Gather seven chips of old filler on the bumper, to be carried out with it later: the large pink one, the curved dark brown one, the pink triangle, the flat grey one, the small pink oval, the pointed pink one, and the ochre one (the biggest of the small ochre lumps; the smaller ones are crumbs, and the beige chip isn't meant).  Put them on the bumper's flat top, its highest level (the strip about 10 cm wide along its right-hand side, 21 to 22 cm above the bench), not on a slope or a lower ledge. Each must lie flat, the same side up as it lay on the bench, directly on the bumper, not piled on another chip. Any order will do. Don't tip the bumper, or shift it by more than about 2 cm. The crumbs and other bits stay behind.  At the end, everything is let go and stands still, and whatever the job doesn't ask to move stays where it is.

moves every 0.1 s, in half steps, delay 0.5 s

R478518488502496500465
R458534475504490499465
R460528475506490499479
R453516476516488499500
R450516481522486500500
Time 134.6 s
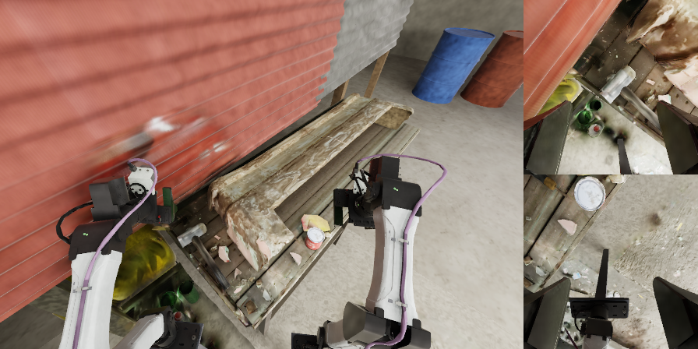C545 R569642337502588547600501494087 L424638350508553584600501491087

R438532473520482499500
R448520483518486501500
R449520487520486501500
R447526487520484501500
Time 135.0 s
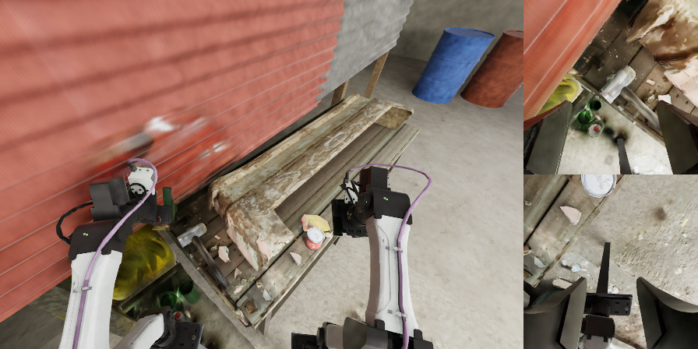C545 R564648332499590544600502499053 L424638350508553584600501491087

R437538475520480501500
R452522484520486501500
R454518486522488504500
R451524488522488504500
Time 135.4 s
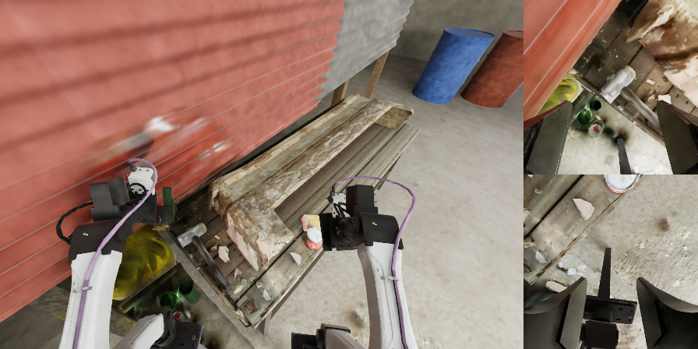C545 R555654327494587549600501509053 L424638350508553584600501491087

R439538477519482505500
R454524484517488505500
R453520488517490505500
R449524489519490505500
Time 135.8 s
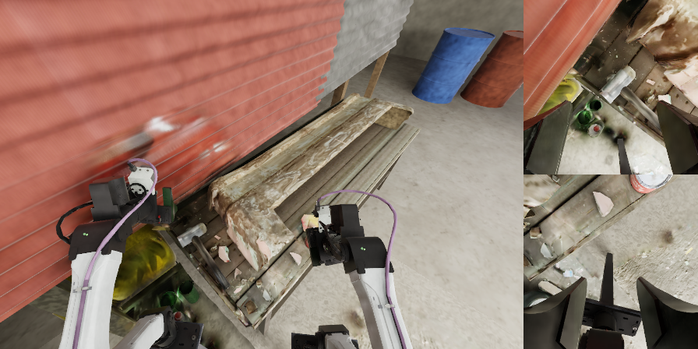C545 R546661321487584553598501522053 L424638350508553584600501491087

R439536479519486507500
R456524486517494507500
R455520490519496509500
R449522491519494509500
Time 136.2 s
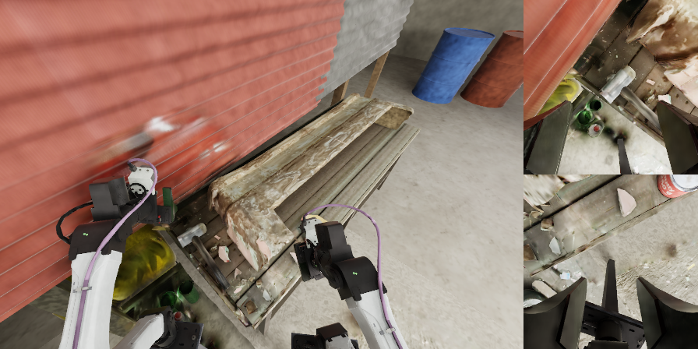C545 R538668316480581555594501533053 L424638350508553584600501491087

R438534481518490511500
R453522490516496511500
R451518492518498513500
R445520491518498515500
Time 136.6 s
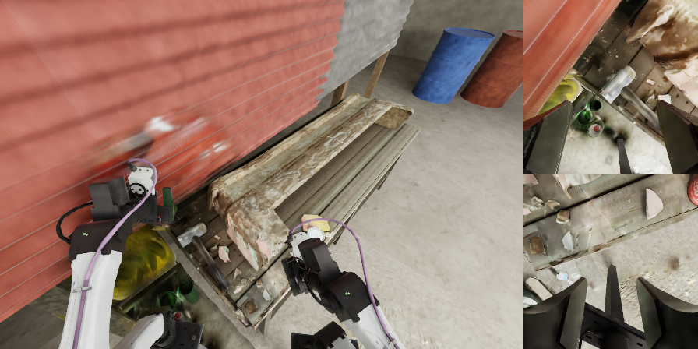C545 R529675310472578556590500545053 L424638350508553584600501491087

R434530483518492515500
R449520491516498515500
R446516495515500517500
R438518494515498519500
